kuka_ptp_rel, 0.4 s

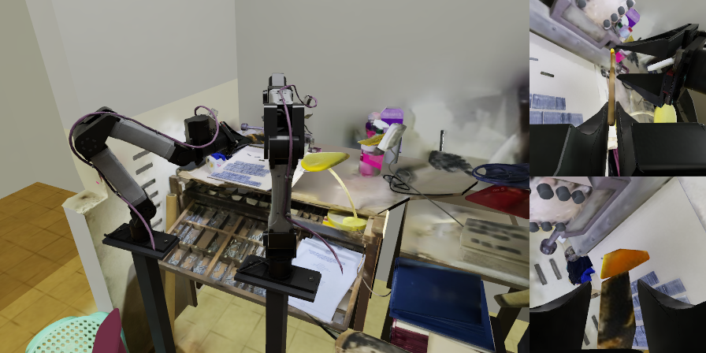R joints 21 90 88 -41 8 65, 408 -68 255, 73 13 -68, -47 -63 -62, 50. L joints -40 67 32 37 -19 -49, 322 -2 251, 93 -36 2, -25 -60 76, 6. Camera -669 -429 683, 83 30 -47, 34 -94 0

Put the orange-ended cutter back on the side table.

R: PTP_REL {A1 0.06, A2 0.07, A3 -0.05, A4 0.04, A5 0.02, A6 0.04}
R: GRIP(49.6)
L: PTP_REL {A1 0.00, A2 0.00, A3 0.00, A4 0.00, A5 0.08, A6 0.00}
L: GRIP(0.0)
